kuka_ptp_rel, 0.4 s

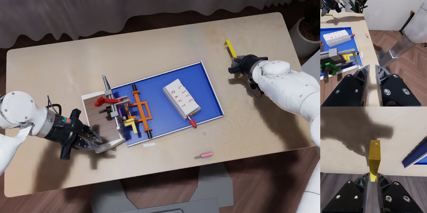R joints 2 -51 -60 -59 -55 1 -7, 635 -347 72, 70 12 -70, -17 99 0, 13. L joints 24 -25 -15 -90 -36 9 -85, 345 184 198, -28 -64 -71, -96 22 18, 10. Camera 172 15 999, 31 -4 -95, -14 -99 0

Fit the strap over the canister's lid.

R: PTP_REL {A1 1.98, A2 0.83, A3 -0.34, A4 -2.69, A5 -1.11, A6 -0.14, A7 0.64}
R: GRIP(0.0)
L: GRIP(10.6)
